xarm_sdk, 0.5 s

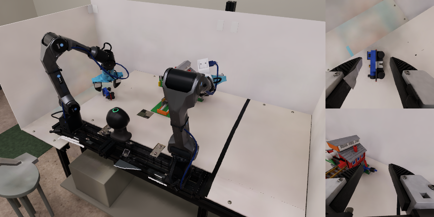R 404 -221 339, 91 25 -33, 35 -89 28, 70. L 283 316 204, 28 42 -86, 84 -55 0, 72. Camera -543 -509 840, 71 40 -57, 49 -87 0
right.set_servo_cartesian([403.5, -220.7, 338.7, 140.1, -64.2, 58.3])
right.set_gripper_position(633)
left.set_servo_cartesian([283.4, 315.8, 204.4, 179.8, -30.2, 57.0])
left.set_gripper_position(657)

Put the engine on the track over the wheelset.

right.set_servo_cartesian([403.5, -220.5, 338.7, 140.2, -64.3, 58.3])
left.set_servo_cartesian([288.7, 327.8, 178.7, 180.2, -30.2, 56.9])
left.set_gripper_position(666)
